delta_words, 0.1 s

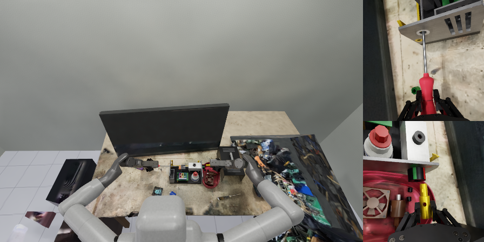R 228 1052 578, -57 74 37, 1 -44 90, 18. L -187 1069 582, 52 78 34, -2 40 -91, 20. Camera 1149, 1 72 70, 100 -1 0

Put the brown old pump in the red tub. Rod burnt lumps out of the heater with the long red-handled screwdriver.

R right 1 down 7 near 2 tipaway 0 close 18 L left 3 tipaway 0 close 20
